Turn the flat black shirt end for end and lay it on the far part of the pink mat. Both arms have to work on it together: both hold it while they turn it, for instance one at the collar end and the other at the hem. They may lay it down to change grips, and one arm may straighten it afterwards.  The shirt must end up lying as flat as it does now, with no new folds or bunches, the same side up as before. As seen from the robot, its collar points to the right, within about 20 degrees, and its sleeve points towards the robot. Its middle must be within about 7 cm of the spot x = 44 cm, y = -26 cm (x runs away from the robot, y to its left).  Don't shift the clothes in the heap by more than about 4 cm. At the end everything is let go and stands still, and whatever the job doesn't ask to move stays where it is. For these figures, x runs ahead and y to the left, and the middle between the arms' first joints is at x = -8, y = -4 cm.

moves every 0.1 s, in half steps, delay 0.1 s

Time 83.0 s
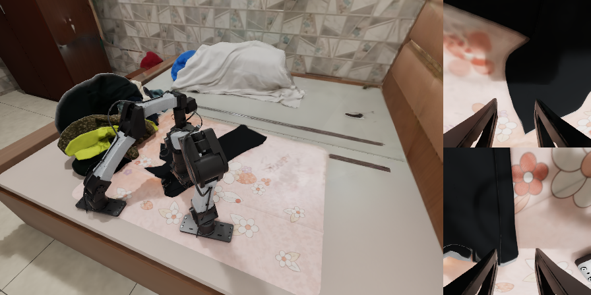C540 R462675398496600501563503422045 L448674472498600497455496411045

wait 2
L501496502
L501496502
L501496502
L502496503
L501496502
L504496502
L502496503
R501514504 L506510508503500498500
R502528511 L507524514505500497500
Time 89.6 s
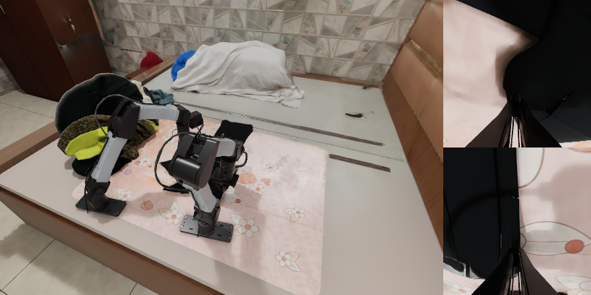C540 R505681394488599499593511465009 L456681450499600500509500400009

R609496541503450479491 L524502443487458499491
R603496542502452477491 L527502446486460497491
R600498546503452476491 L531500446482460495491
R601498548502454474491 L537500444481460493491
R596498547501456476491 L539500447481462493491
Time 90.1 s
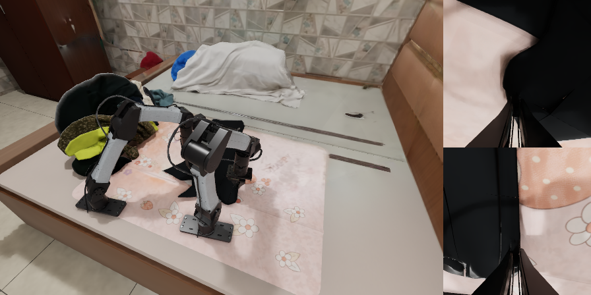C540 R521681401494600498599505488009 L461680444500600499531499405009

R594498551501456473491 L542504448478462493491
R594500555501456473491 L545508448476460492491
R588498552502458474491 L541514449474464493491
R585500556501458473491 L543520450471464493491
R586498560503456472491 L547526447469464494491
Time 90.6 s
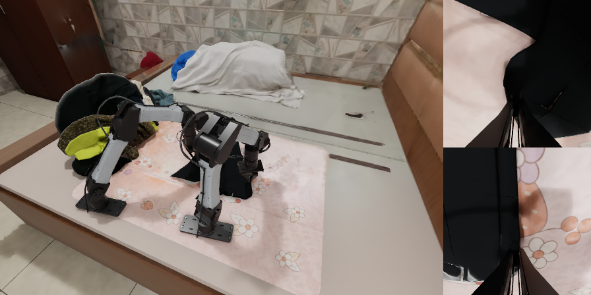C540 R534681409505600500600495507009 L467677441507600496549493413009

R579498558502458474491 L545526448469468494491
R577498562502458474491 L548526449471466493491
R577500569503458472491 L553524450469466489491
R570500566504460473491 L551524454472468490491
R568498570504460473491 L555524456471468488492
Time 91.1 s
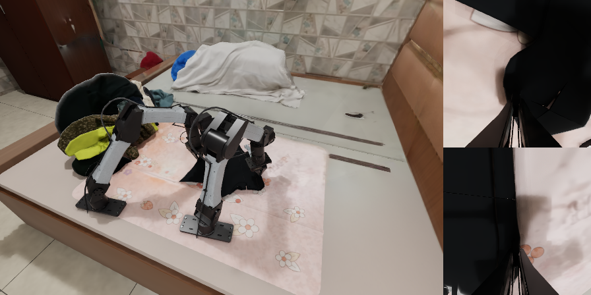C540 R547681420517598506595482526009 L474677438513599491565484425009

R567498578506458472491 L557524455471468488491
R562500574507460474491 L553524457471470488491
R554500577505458475491 L553524457471470488491
R554498584507458474491 L557524460469468487491
R548498583508458476491 L555524461471470488491
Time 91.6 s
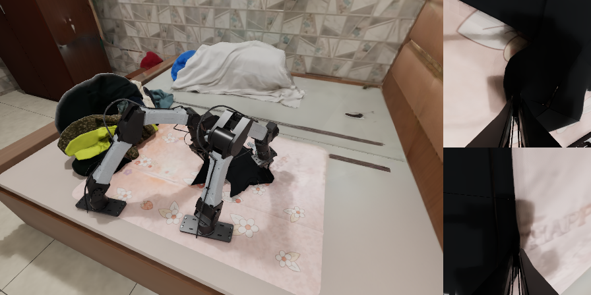C540 R558681434529594517585467542009 L483677438525596489576473441009

R543500587508458476491 L557524462469470487492
R542500595509456477491 L559524463469470487492
R536500594510456479491 L556524465471472488491
R528502597510456479491 L556526465471470488492
R527502602511454481491 L558526468472470487492
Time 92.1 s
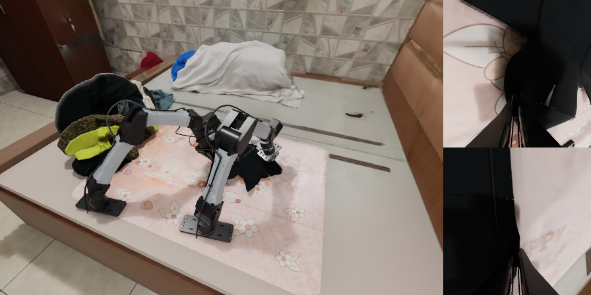C540 R567681447536589529572454552009 L493677439537592490583462458009

R522502601511454481491 L557526470472472487492
R517504604512454482491 L558528471472472487492
R512504608512452482491 L562528473472472487492
R510504609512452482491 L562526473474472486492
R504506610513452484491 L562526478475472488492
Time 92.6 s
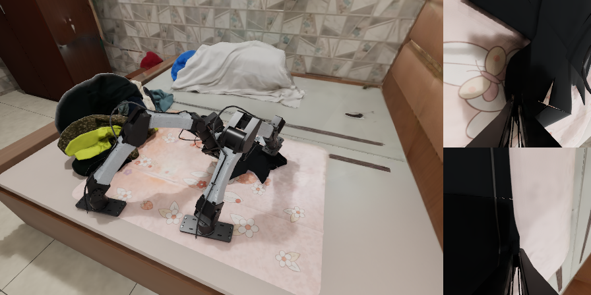C540 R574681463538582543556443560009 L502677442548588496584452476009

R499506614514452486491 L562528481475472488492
R496506616514452486492 L564528484478472488492
R491508619514452488492 L563530487481472489492
R486508615514452488491 L563530487482472491492
R482510606512454489491 L559530484482476491492
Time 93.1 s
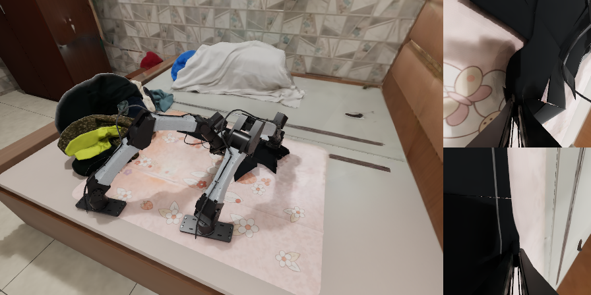C540 R579680481534575557540434563009 L512677447557582503582444494009

R478512587509460492491 L550532481483482492492
R475512574507464493492 L543532478484486494492
R475510567507468493492 L541532478485488496492
R474510563506470491492 L538532477485490496492
R474514555504472492492 L536532474486494497492
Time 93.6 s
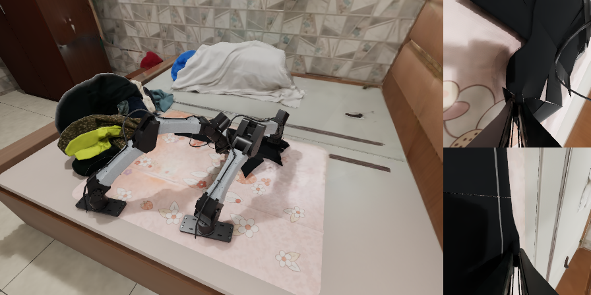C540 R579680493526571565530430565009 L519677451559580511580440506009

R474516548504474492492 L532534472486496497492
R475516545503476493492 L529536468486498500492
R474518544503476493492 L526538466486498500492
R475518545504476492492 L527538468486498500492
R474518544503476493491 L527538468486498500492
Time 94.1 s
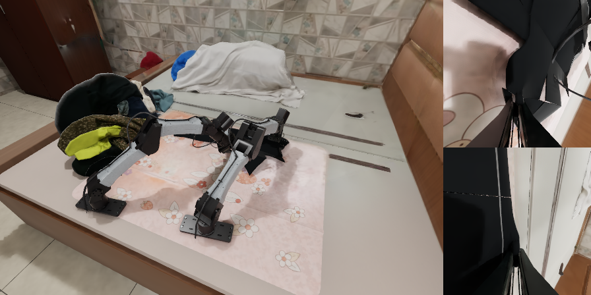C540 R579680498523570568526428565009 L522676453560578514578438510009

R474520537503478493491 L523536466486500500492
R473518532503480493491 L518538462486502500492
R473516528503482493491 L515538461487504502492
R473516528503482493491 L515538461487506502492
R473518525503482493491 L515538461487506502491
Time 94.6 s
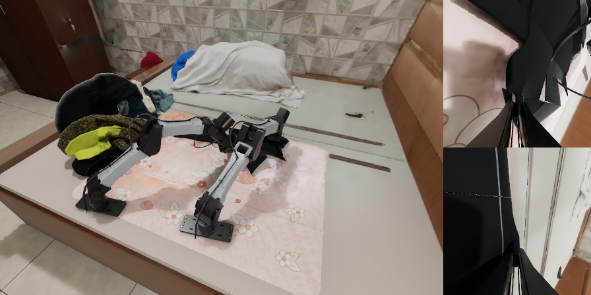C540 R579680500521569569524428565009 L523676454560578515577438513009

R473518525503484493491 L514534464488506501491
R477518520501486494491 L511522469490506499492
R483516511499490498491 L507506478493504497492
R492508506 L506500484495504496491
L506500487496506498491
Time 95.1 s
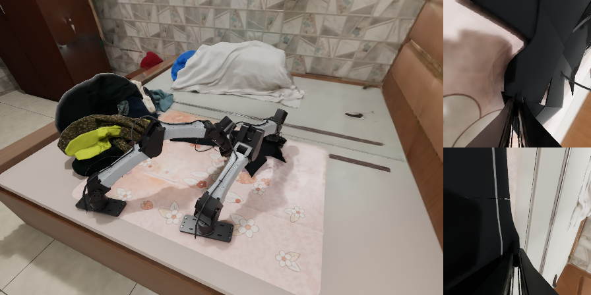C540 R576682503518568571518427566009 L524681451559580513578439515009

L502502489
L501502490
L500502493
L500502493
L501500494
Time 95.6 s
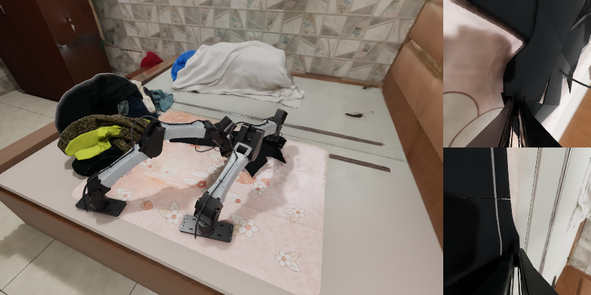C540 R576682503517568571517427566009 L524681450560579511577439516009

L501500494
L499500496
hold
hold
hold
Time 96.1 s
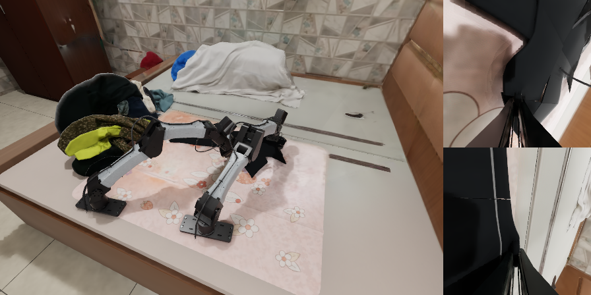C540 R576682503517568571517427566009 L524681450560579510578439515009

hold
hold
hold
hold
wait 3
R502494503500502500516 L506492501500500500515
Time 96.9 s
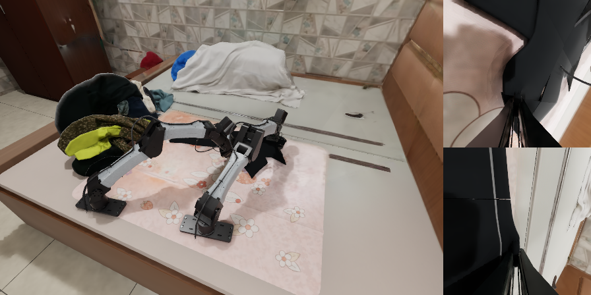C540 R576682503517568571517427566009 L524681450560579510578439515009

R503488508500502500516 L510486501500500500515
R503480508501500497517 L515470504503498498518
R502480499498496497506 L510466522507494496507
R502474482497496495523 L489466534506490498523
R503466472497496495521 L472462538506490501520
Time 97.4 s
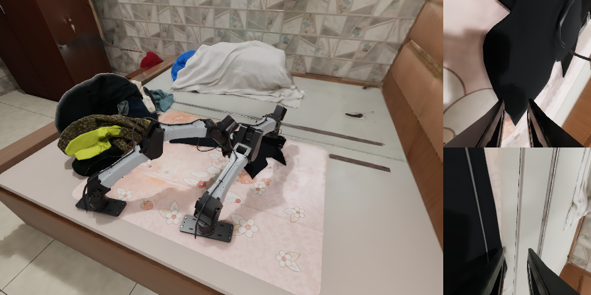C540 R575678505518568571520427565034 L527677444561579505578439512034

R496444450497496495510 L455434533506490501510
R487408434498496494500 L438400529507488500500
R483376425502496492500 L432354524512490492500
R493384447507496488500 L452364532514490488500
R494374444508494487500 L446366531514490488500
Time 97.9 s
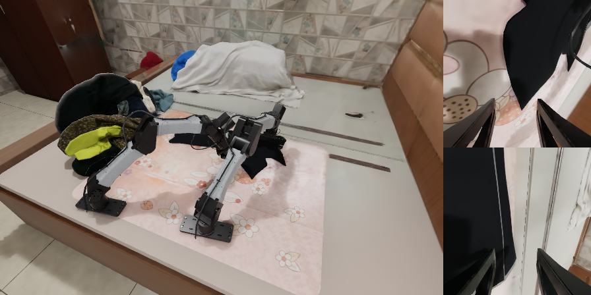C540 R570672497516571568522430568049 L519670440558581503581442514049

R501416454505494489500 L454420535511488495500
R505448461502496492500 L463454542509488499500
R509470470500494493500 L473472547509488499500
R508480473498494494500 L476478547508488502500
R511476476500494493500 L477474549509488499500
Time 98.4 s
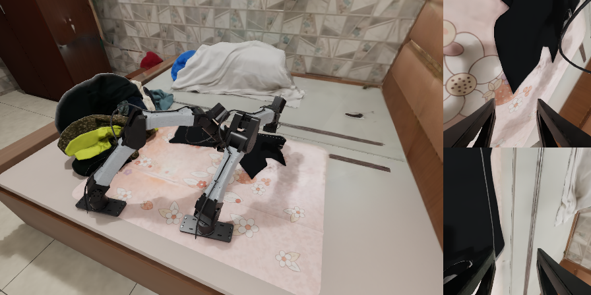C540 R568661494517569570521428566049 L516660438560580503579440513049

R511476476500494493500 L481470551511488498500
R508472480503494493500 L485468546509490496500
R505472489503496493500 L491470530509492496500
R499480498502496496500 L500474514508496497500
R497494502 L503482505
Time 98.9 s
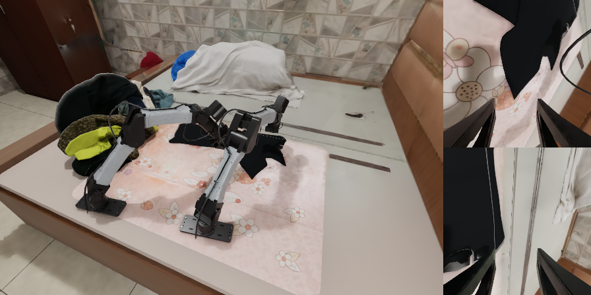C540 R570658491518568571518427566049 L513658443560580508578440515049

R497504502 L504492502
R498506501 L504496499
R498506501 L504496499
R498506501 L504498499
R498506501
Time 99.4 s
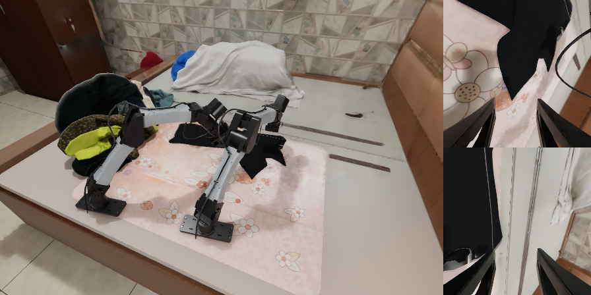C540 R570657491518568571517427566049 L513656444561579510578439514049

R498506501 L499506498
R498506501 L499506498
R500506500 L499506498
R502504499 L499506498
R500504500 L499506498
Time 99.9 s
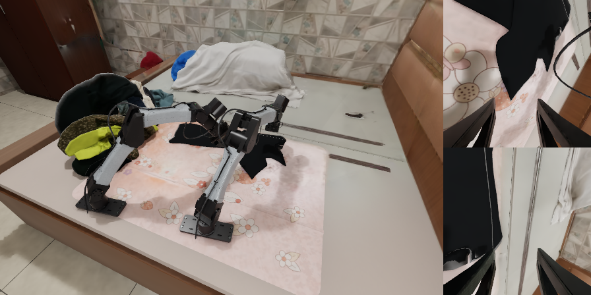C540 R570657491518568571517427566049 L513655444561579510578438514049

R500504500 L499506498
R500504500 L499506498
R500504500 L499506498
R500504500 L499506498
R502504499 L500506500
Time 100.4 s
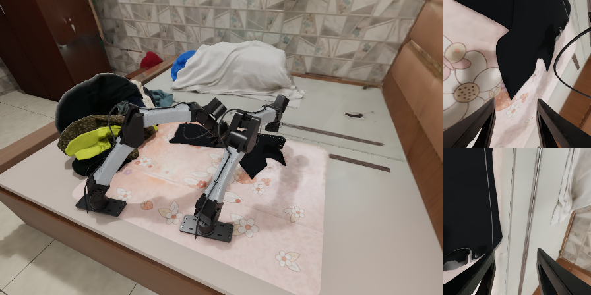C540 R570657491518568571517427566049 L513655444561579510578439514049

R502504499 L500506500
R500504500 L499506498
L500506500
R500504500 L499506498
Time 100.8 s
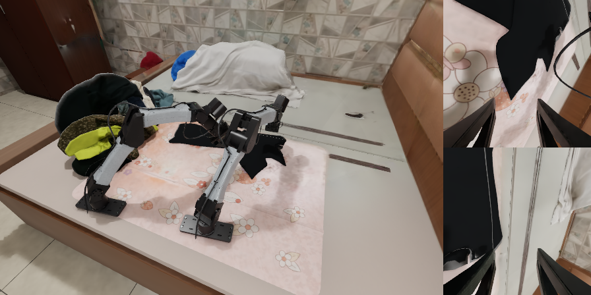C540 R570657491518568571517427566049 L513655444561579510578439514049

L499506498
L499504498
done
